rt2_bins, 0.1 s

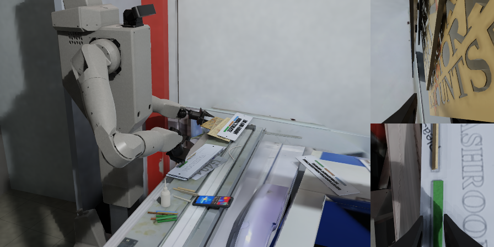R 288 90 36, 0 53 -85, 99 -13 -8, 23. L 244 769 33, 87 42 -26, -24 -11 -97, 34. Camera 936 -1583 896, -33 88 -34, 94 35 0

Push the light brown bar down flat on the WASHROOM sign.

0 126 139 128 129 131 129 255 128 128 128 128 128 128 160
